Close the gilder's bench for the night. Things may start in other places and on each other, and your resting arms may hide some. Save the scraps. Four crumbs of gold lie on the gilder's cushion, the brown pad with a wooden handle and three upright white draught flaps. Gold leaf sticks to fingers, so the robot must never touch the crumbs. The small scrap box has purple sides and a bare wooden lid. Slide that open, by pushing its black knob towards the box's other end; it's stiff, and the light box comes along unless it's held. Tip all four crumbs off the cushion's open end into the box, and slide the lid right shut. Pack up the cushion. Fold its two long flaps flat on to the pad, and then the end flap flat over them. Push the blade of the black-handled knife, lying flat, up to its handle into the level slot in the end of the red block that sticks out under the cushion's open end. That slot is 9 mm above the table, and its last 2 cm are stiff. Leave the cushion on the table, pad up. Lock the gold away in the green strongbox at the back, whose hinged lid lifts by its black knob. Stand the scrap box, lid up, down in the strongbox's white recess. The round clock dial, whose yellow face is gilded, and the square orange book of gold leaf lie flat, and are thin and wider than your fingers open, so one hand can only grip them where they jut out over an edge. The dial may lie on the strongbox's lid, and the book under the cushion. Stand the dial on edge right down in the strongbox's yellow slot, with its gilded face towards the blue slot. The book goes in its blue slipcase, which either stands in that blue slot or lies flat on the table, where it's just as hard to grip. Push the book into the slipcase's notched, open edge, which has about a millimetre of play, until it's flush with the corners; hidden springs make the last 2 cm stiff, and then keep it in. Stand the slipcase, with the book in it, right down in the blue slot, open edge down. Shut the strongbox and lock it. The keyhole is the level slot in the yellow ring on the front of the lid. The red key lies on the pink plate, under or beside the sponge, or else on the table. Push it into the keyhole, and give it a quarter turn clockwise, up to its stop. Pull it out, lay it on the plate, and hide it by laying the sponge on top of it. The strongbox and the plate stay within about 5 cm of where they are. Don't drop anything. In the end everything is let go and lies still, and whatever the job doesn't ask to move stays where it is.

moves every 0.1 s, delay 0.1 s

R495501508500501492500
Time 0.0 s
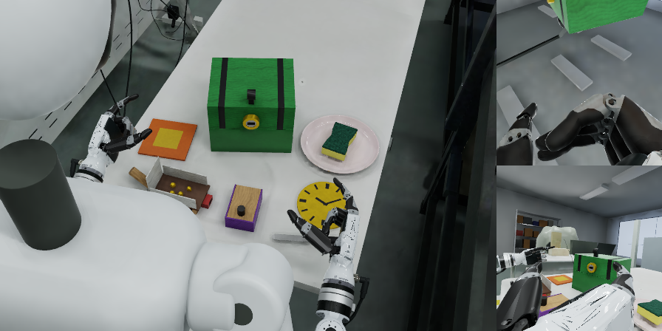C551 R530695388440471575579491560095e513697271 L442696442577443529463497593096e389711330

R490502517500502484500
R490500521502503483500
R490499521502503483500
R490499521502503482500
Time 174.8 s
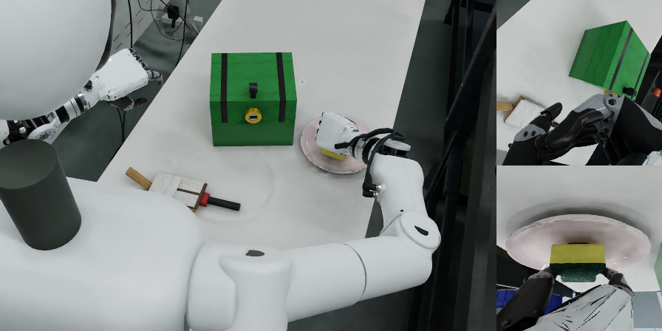C551 R551728453531571564410500544038e556671345 L449682444551579534571439536040e344668377

R497478485500508500500
R493490473500514499500
R487505461498515499500
R487509459498516500500
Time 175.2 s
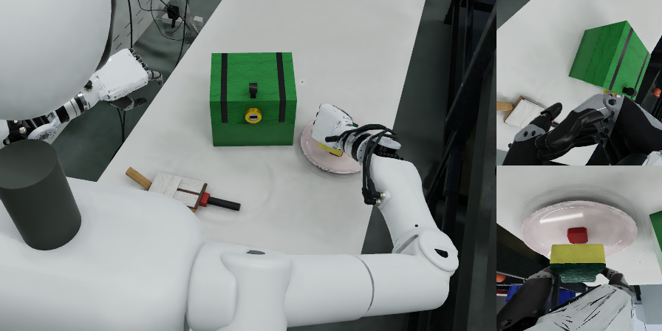C551 R549719450538569561416499554038e561670337 L449682444551579534571439536040e344668377

R490509470499510501500
R489508471499510501500
R489504467499516500500
R488505473499510501500
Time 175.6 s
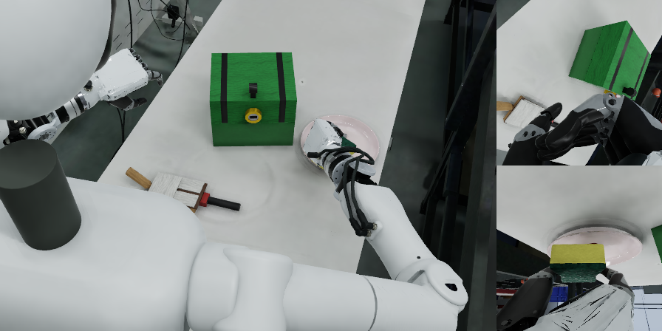C551 R545721436552569550431500572038e562674325 L449682444551579534571439536040e344668377

R487506473499510501500
R490502471500515500500
R486503476499510501500
R488509481499507502500
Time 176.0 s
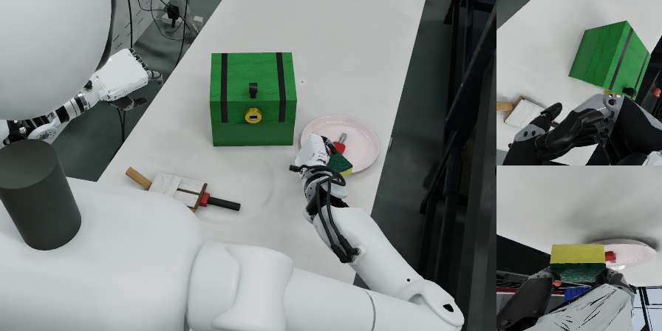C551 R541722425560570539445500584038e560678319 L449682444551579534571439536040e344668377

R492510485500507501500
R492511488500505501500
R494510494
R497511498
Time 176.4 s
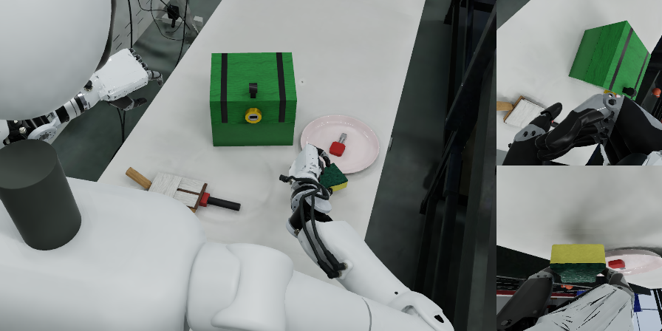C551 R539725420563570534452499588038e558682316 L449682444551579534571439536040e344668377

R500511499
R500509499
R500508499
R499505499
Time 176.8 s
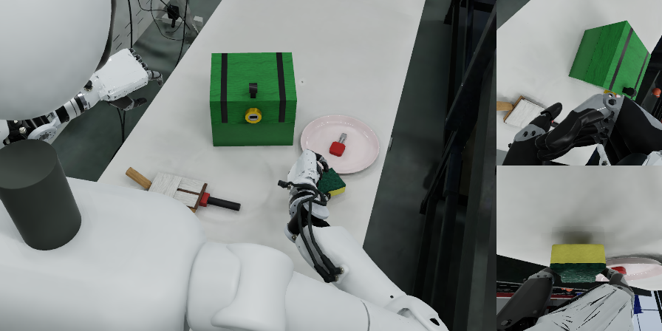C551 R538729420563570534452499588038e557684316 L449682444551579534571439536040e344668377

R500504499
R500506500
R500507500
R499504499
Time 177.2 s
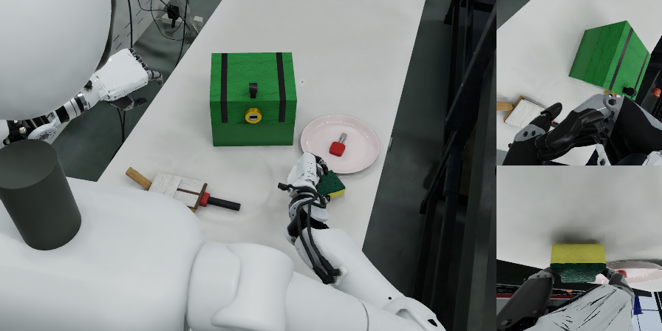C551 R538731420563570534452499588038e556684316 L449682444551579534571439536040e344668377

R500502499
hold
hold
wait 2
R500500500500500500526
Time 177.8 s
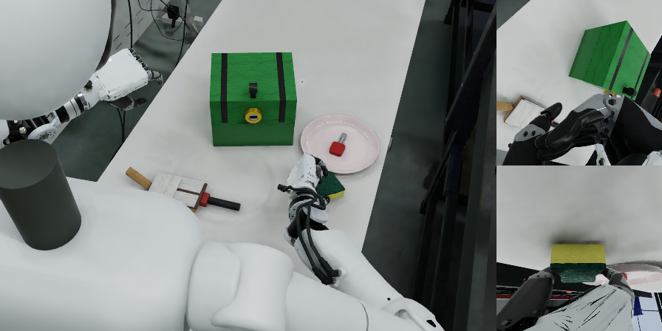C551 R538731420562570534452499588038e556685316 L449682444551579534571439536040e344668377

R500500500500500500526
R500500500500500500513
R500500500500500500505
hold
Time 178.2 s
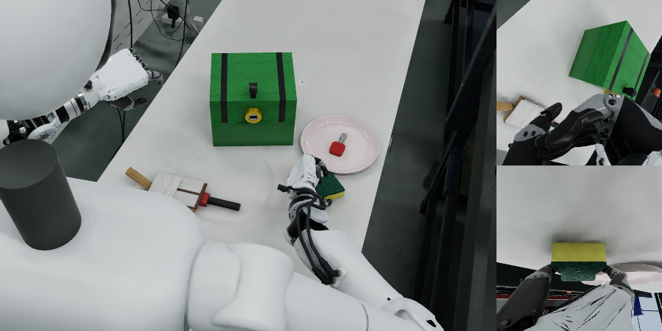C551 R538731420562570534452499588056e556684316 L449682444551579534571439536040e344668377

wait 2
R501482504500501499500
R502463508
R506468524503503496500
R510485534504505492500
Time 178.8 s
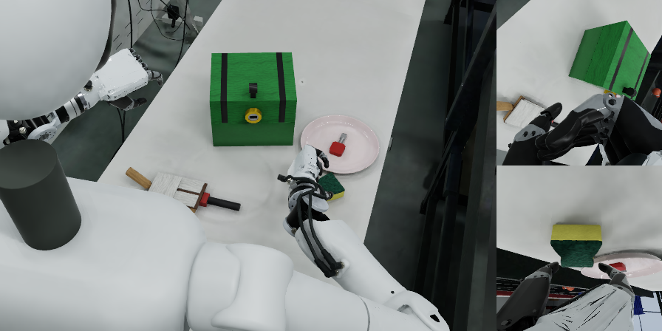C551 R538726420563571532454501589056e557683317 L449682444551579534571439536040e344668377

R505496529503504495500
R504496531504503495500
R507500533503504494500
R505500533503505495500
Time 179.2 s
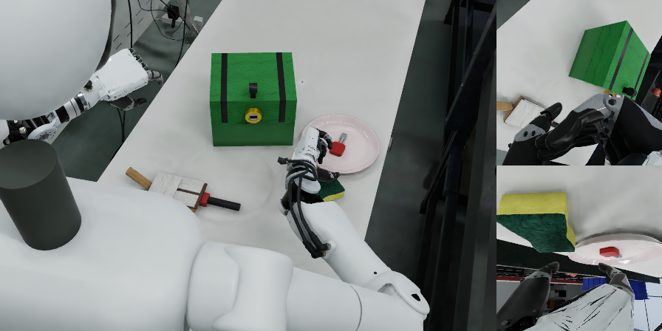C551 R543723432572562531459502591056e552686327 L449682444551579534571439536040e344668377

R501497523503503497500
R500498519502502498500
R503499518502502497500
R502499518502502497500
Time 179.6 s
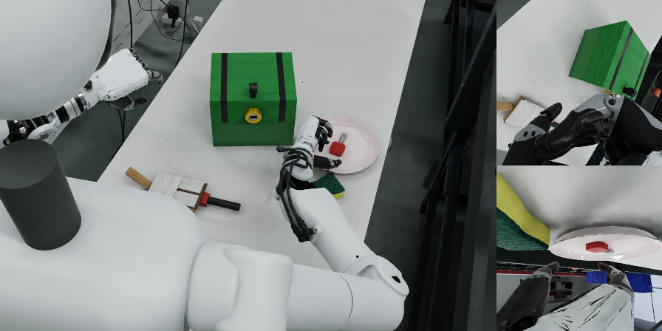C551 R546724442578555529465501594056e547688336 L449682444551579534571439536040e344668377

R501499515502502498500
R501498512502502498500
R501499510
R500499508
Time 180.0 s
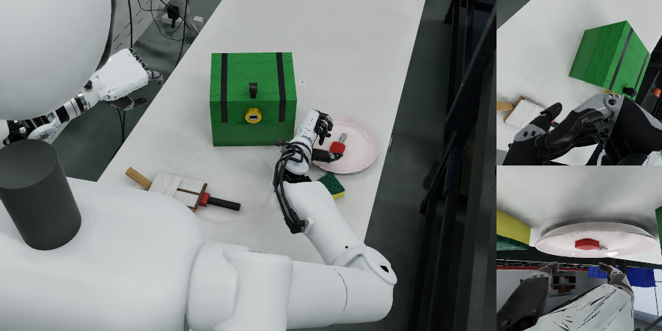C551 R547724447581552528467501595056e543689340 L449682444551579534571439536040e344668377

R501498508501501499500
R501499508
R500499508501501499500
R500498505
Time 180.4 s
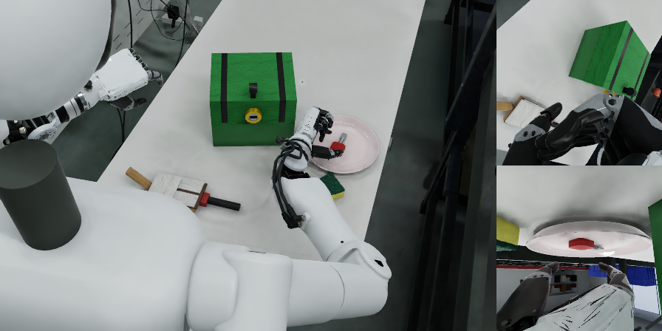C551 R548724450582551527469500595056e542689343 L449682444551579534571439536040e344668377

R499498503
R500499502
hold
hold
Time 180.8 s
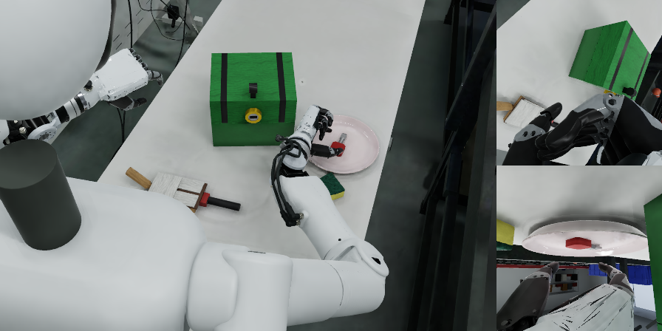C551 R548724451582550527469500595056e541689344 L449682444551579534571439536040e344668377

R499498501
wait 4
R503507501500500499495
R505514501500500499495
R505513500
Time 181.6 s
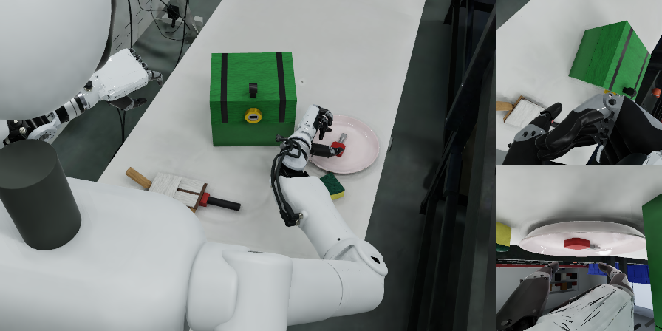C551 R548725451583549527469500595056e540689344 L449682444551579534571439536040e344668377

R504512500
R503511500
R503510499
R503509500
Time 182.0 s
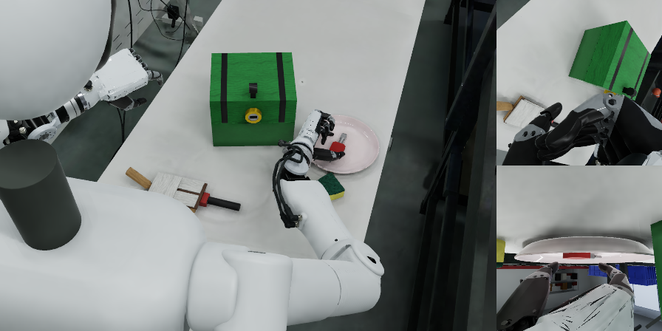C551 R549729452583549527469500595056e539690344 L449682444551579534571439536040e344668377

R503508500
R501508499
R501508499
R501508499
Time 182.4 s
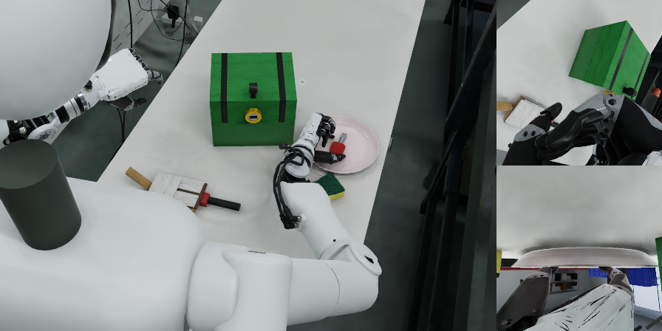C551 R550732452583549527469500595056e538690345 L449682444551579534571439536040e344668377

R501505499
R500503499
R500502499
R500502499
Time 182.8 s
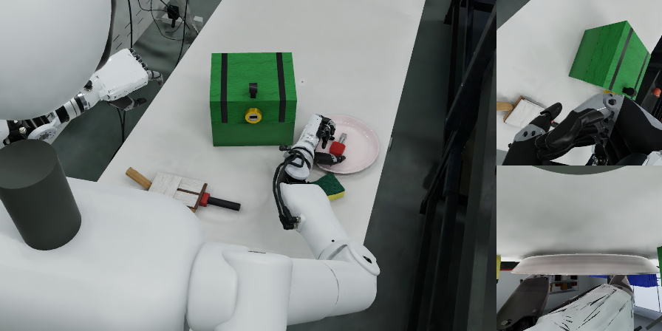C551 R550733452583549527469500595056e538690345 L449682444551579534571439536040e344668377

R500502499
R500502499
R500502499
R500502499
R500502499499500501460
R500502499499500501460
R501501499500500500468
R501501499500500500468
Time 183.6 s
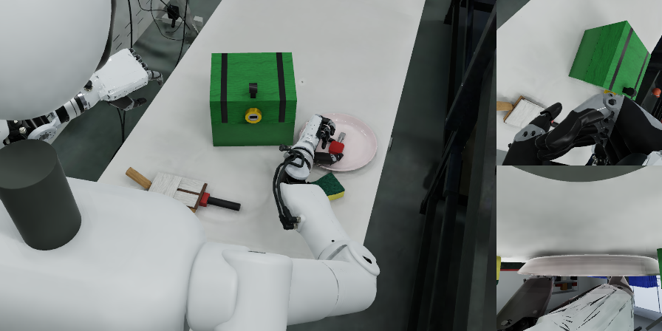C551 R550733452583549527469500595038e538690345 L449682444551579534571439536040e344668377

R501501499499500500468
R499489497
R498477495
R491468490501497500490
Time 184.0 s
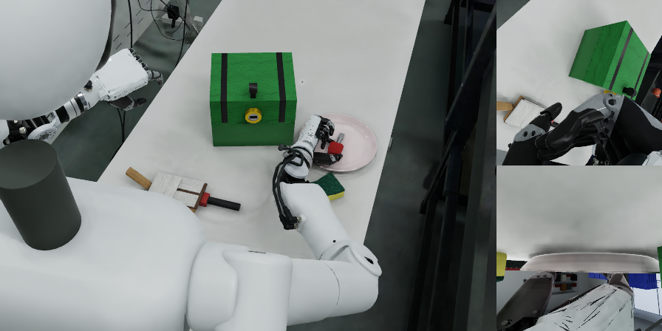C551 R549731451582550526469501595038e539690344 L449682444551579534571439536040e344668377

R485467483502495500490
R481474479501493500490
R480481479500493499490
R480483479500493499490
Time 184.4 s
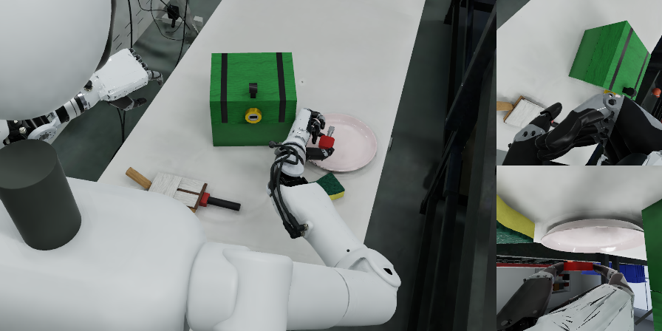C551 R541720445580550534461500592038e545688338 L449682444551579534571439536040e344668377

R487489486501495500490
R486489487501495500490
R478487485500493499490
R475486485500492499490
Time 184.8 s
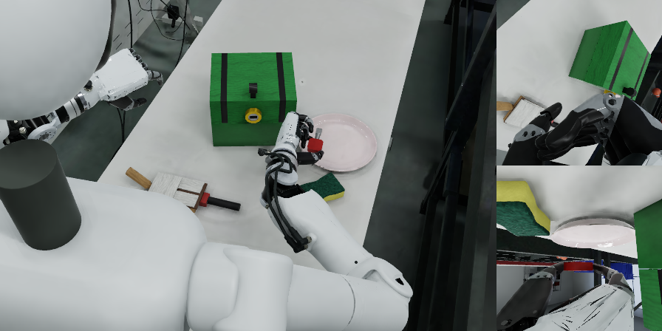C551 R535716439577550539454500589038e548688333 L449682444551579534571439536040e344668377

R474487487501492500490
R471488488501491500490
R469489489500490500490
R480491494500494500490
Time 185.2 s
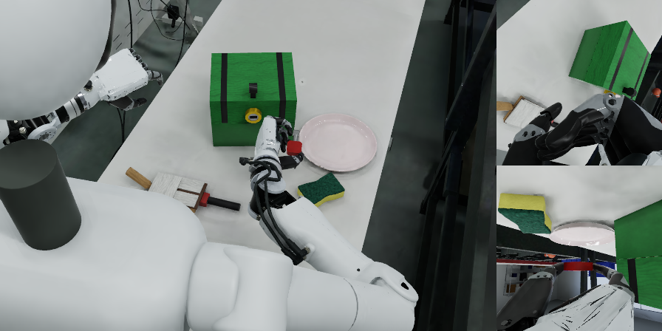C551 R521711433571550550442500581038e550687331 L449682444551579534571439536040e344668377

R479493497501494500490
R472493498501492500490
R470491499501492500490
R479491501502495500490
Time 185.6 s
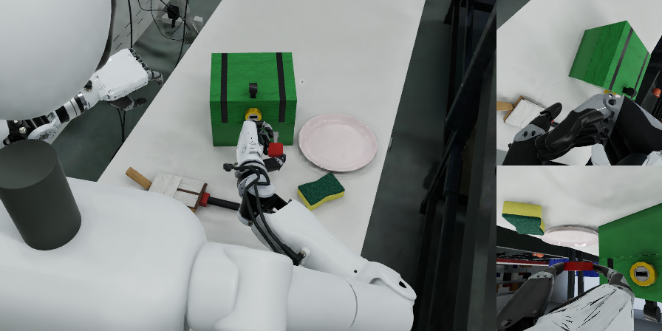C551 R511710430565550557434501575038e549688331 L449682444551579534571439536040e344668377

R484492505502497500490
R486494508
R488495509501498500490
R493495506
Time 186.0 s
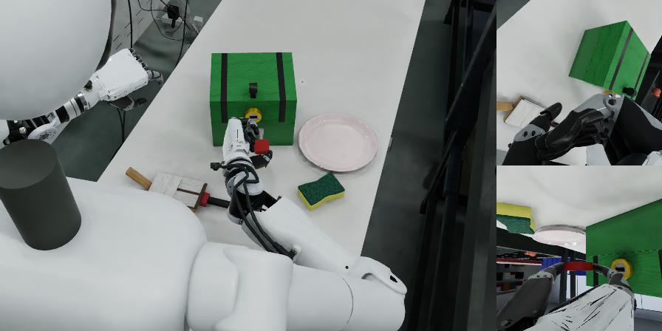C551 R504708432563550560431501572038e547689334 L449682444551579534571439536040e344668377

R496496506
R496497506
R495497507
R496497507
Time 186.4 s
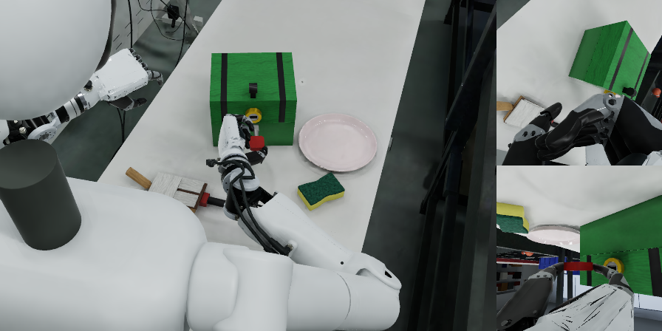C551 R502708434562549561430500571039e545689336 L449682444551579534571439536040e344668377

R496497507
R496497506
R497497505
R499497503
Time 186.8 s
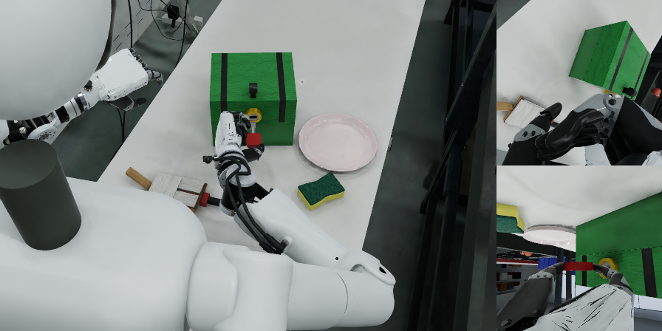C551 R501708436562550561430500571039e543690338 L449682444551579534571439536040e344668377

R500497501
R500497501
R501497501
R500497501
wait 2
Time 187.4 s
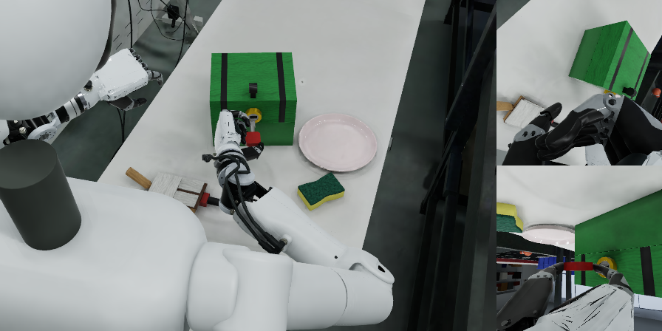C551 R500708436562549561430500571039e543690339 L449682444551579534571439536040e344668377

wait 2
R501501502502500500490
R502502503504501500490
R502505503
R501505503501500500490
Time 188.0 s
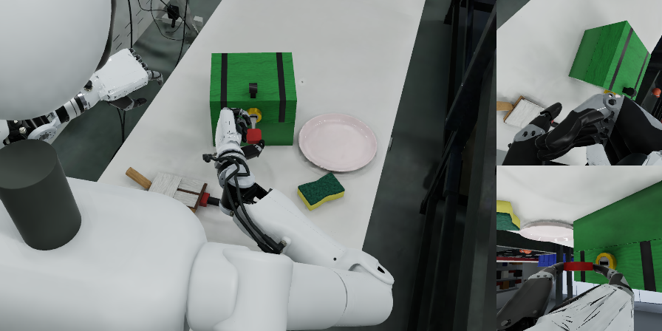C551 R501707437563547563430497572039e543690338 L449682444551579534571439536040e344668377

R500503503
R500503503
R500502503
R500501504
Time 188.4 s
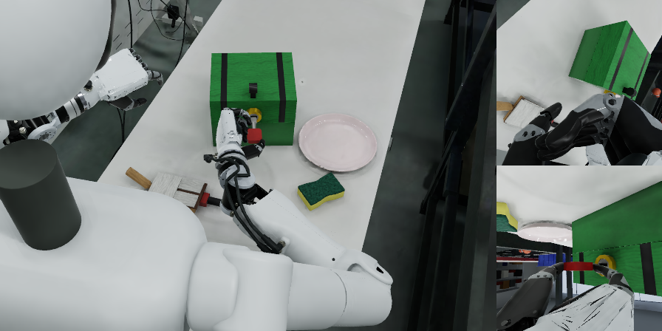C551 R501708439563546563430497572039e543690339 L449682444551579534571439536040e344668377

R500501504
R499501504
R499501505
R499501506
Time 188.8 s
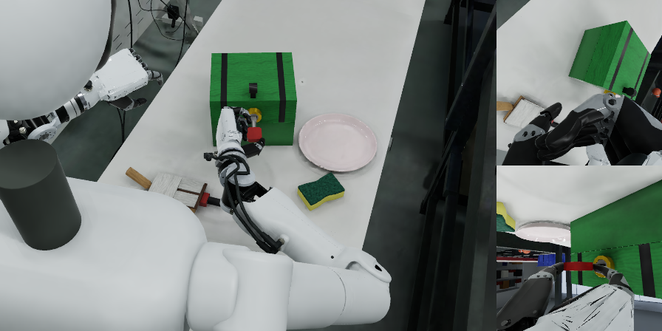C551 R501708440563546563430497572039e542690340 L449682444551579534571439536040e344668377

R500500507
R500500507
R500500507
R500500507
